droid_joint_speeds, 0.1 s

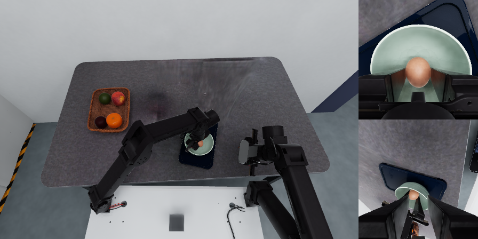R joints -1 40 42 -67 -18 -79, 164 -256 153, 39 31 -87, -92 19 -35, 29. L joints -56 135 113 -61 0 -105, 258 -104 39, 5 -10 -99, -74 67 -11, 41. Camera -113 14 874, 52 -3 -85, -4 -100 1

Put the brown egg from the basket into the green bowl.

[0.00, 0.00, 0.00, 0.00, 0.00, 0.00, 0.66, 0.00, 0.10, 0.18, -0.18, -0.01, -0.01, 0.58]
